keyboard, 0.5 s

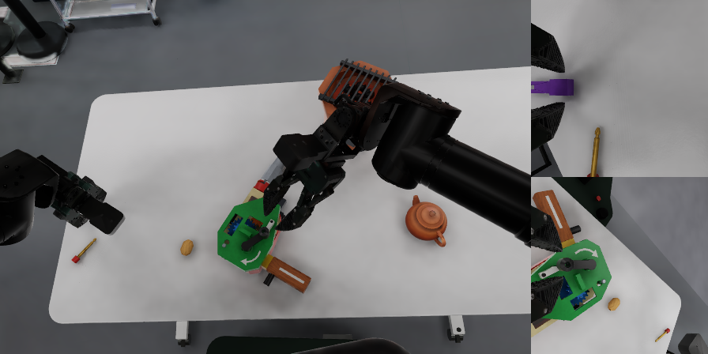R -47 713 244, -58 73 -38, -55 0 84, 30. L -484 837 322, -22 97 14, -53 0 -84, 37. Camera 854, -8 90 42, 100 9 0

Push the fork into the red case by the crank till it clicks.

L> x37
